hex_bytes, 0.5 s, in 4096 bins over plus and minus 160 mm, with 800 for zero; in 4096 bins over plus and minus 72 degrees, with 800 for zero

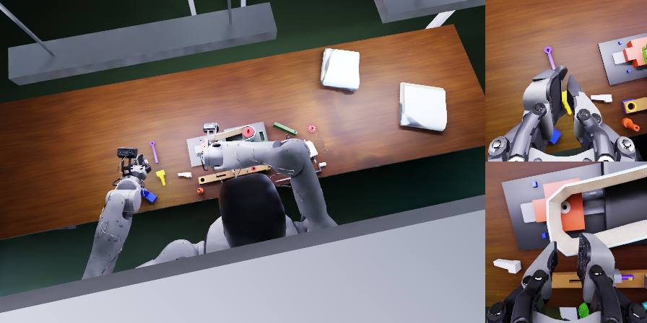R -141 1273 379, -14 89 44, 99 11 9, 22. L -419 1131 281, 0 63 77, 100 0 0, 0. Camera 1425, 0 97 23, 100 1 0

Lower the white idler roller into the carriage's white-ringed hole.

7B5E046AF8BC74EBB1D24800800800800800800FFF
